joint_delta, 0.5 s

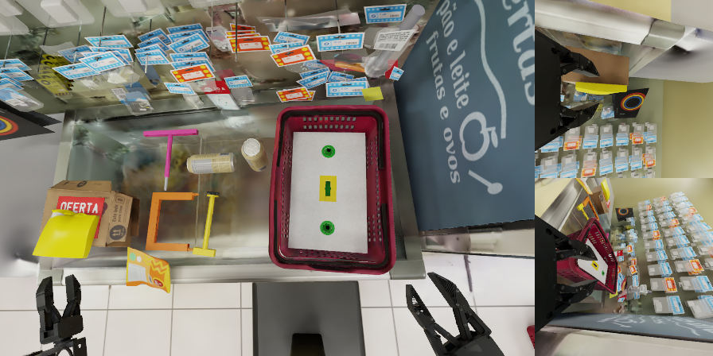R joints 77 -37 -10 -125 -25 -41 10, 216 -240 263, 89 45 -13, 44 -89 -6, 47. L joints 34 27 49 -59 116 42 -37, 207 693 145, 95 30 -5, 4 4 100, 65. Camera 296 -6 882, 24 12 -96, -1 -99 -13

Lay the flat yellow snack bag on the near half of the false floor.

R500500500500500500500501 L466520462547461496434501
